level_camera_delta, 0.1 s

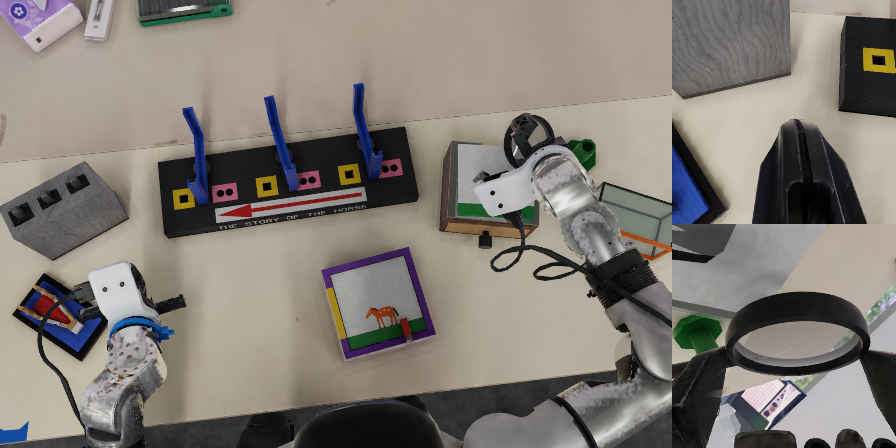R 260 823 347, 5 75 66, -56 -52 65, 75. L -272 875 189, -28 54 79, 95 3 31, 0. Camera 958, 0 96 28, 100 0 0

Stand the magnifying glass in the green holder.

R518487512513512516460 L542503502496523497500
